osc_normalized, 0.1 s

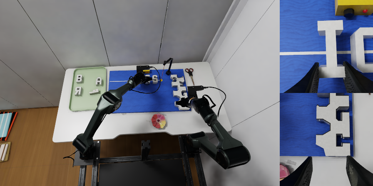R 230 -298 175, 49 0 -87, 0 -100 0, 46. L 476 -30 63, 49 -3 -87, -2 -100 2, 30. Camera -169 14 1057, 47 -3 -88, -6 -100 0

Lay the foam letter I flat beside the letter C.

[0.000, 0.000, 0.000, 0.000, 0.000, 0.000, 0.08, 0.002, 0.001, -0.009, 0.000, 0.000, 0.000, 0.81]
